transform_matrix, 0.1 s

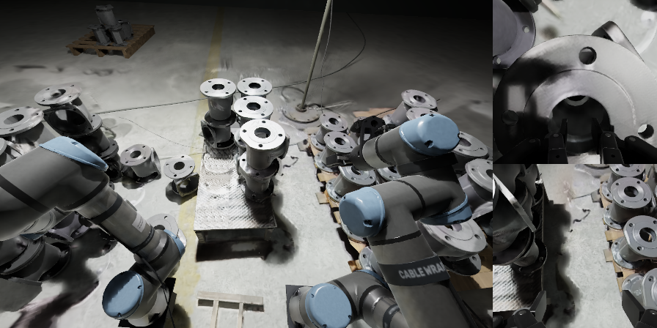R 369 -356 626, 48 2 -88, 2 -100 -2, 87. L 349 682 187, 1 0 -100, 63 -78 0, 32. Camera -52 -43 1112, 64 1 -77, 5 -100 3
right matrix: 0.876 0.019 0.482 0.369 0.009 -1.000 0.023 -0.356 0.482 -0.016 -0.876 0.626; gripper: 0.087
left matrix: 0.778 0.628 0.006 0.349 0.628 -0.778 0.002 0.682 0.006 0.002 -1.000 0.187; gripper: 0.032

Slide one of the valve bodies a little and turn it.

left matrix: 0.479 0.878 0.002 0.330 0.878 -0.479 0.000 0.660 0.001 0.001 -1.000 0.187; gripper: 0.033
